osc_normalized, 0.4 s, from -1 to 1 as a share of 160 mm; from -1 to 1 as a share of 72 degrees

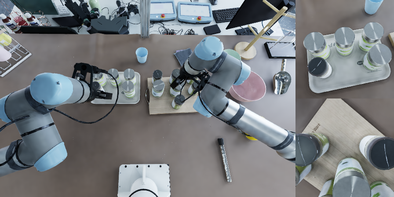R 531 -191 151, 10 9 -99, -66 75 0, 88. L 436 202 221, 33 -5 -94, -18 -98 -1, 88. Camera 197 -10 814, 34 -2 -94, -1 -100 1

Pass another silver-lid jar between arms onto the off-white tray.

[-0.001, 0.002, -0.064, 0.000, 0.000, 0.000, -0.91, 0.000, 0.000, 0.000, 0.000, 0.000, 0.000, -1.00]
